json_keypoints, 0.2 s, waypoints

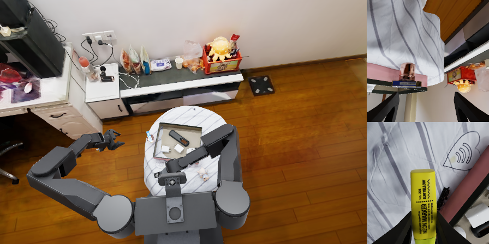R 225 15 101, 12 4 -99, 95 28 13, 26. L 440 326 114, 29 -57 -77, 89 45 0, 64. Camera -14 -35 1238, 43 -3 -90, -8 -100 -1
{"right": {"points": [210.2, 10.6, 219.7, 202.8, 8.8, 97.7, 246.3, 21.6, 103.5]}, "left": {"points": [405.6, 394.8, 206.4, 477.9, 344.8, 114.5, 402.5, 307.2, 114.3]}}

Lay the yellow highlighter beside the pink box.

{"right": {"points": [212.1, 7.0, 219.9, 217.9, 8.1, 99.7, 237.1, 13.7, 102.3]}, "left": {"points": [405.6, 394.7, 206.5, 478.4, 344.8, 114.6, 402.0, 306.8, 114.4]}}
